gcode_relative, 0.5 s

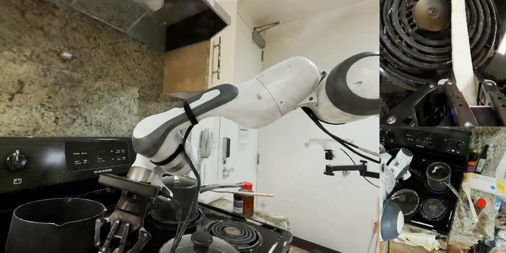R 677 210 15, -6 57 -82, 95 28 12, 26. Camera 348 500 317, 46 -89 2, -89 -46 5

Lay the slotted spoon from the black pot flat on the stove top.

G91 G1 X-0.2 Y0.6 Z-0.1 A0.0 B0.0 C0.0 S0.3
